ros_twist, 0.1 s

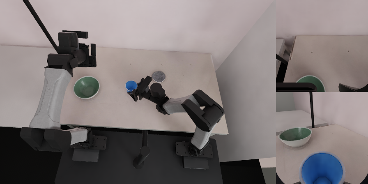R 305 74 67, 48 86 -19, 87 -49 0, 56. L 336 291 272, 76 0 -65, 0 -100 0, 74. Camera -119 26 869, 46 1 -89, 6 -100 2

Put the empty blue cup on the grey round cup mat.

right_twist: {linear: {x: 0.000, y: 0.000, z: -0.004}, angular: {x: 0.00, y: 0.00, z: 0.00}}
right_gripper: {position: 0.053}
left_twist: {linear: {x: 0.000, y: 0.000, z: 0.000}, angular: {x: 0.00, y: 0.00, z: 0.00}}
left_gripper: {position: 0.074}
